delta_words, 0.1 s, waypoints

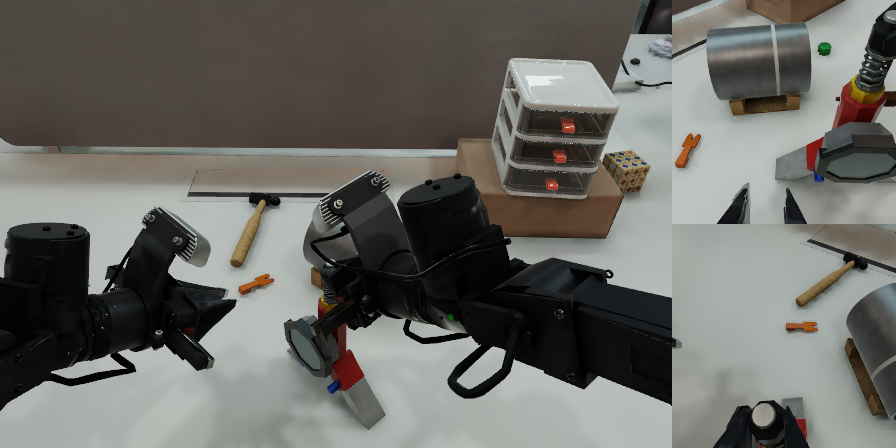R 0 402 410, -58 49 65, 74 -2 67, 18. L -124 435 400, 65 42 63, 70 0 -71, 18. Camera 606, 0 63 77, 100 0 0

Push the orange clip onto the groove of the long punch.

R down 3 near 1 tipnear 1 close 18 L right 0 tipaway 0 close 1
